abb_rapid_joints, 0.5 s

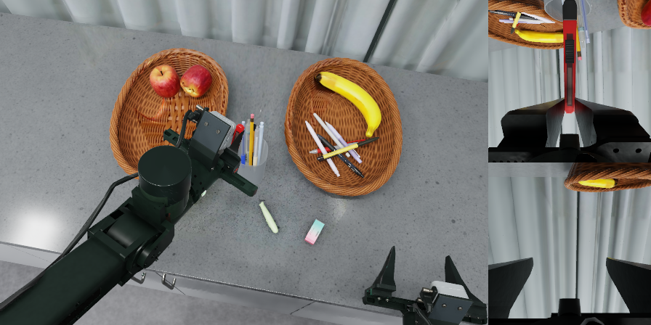R joints 0 3 1 -2 4 1, 245 -256 174, 100 -4 -6, 4 100 0, 84. L joints -26 78 48 14 0 4, 393 61 239, 86 -43 -27, 46 89 4, 12. Camera 93 10 775, 42 5 -90, 14 -99 1
T_ROB_R: MoveAbsJ [0.1,2.7,1.3,-1.6,3.7,0.6], vmax, fine, tool0;
T_ROB_R: g_MoveTo 83.8;
T_ROB_L: MoveAbsJ [-25.9,77.9,47.6,13.7,0.4,3.5], vmax, fine, tool0;
T_ROB_L: g_MoveTo 12.1;

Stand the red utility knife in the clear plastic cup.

T_ROB_L: MoveAbsJ [-26.3,90.6,47.2,34.7,-6.2,-2.9], vmax, fine, tool0;
T_ROB_L: g_MoveTo 0.0;
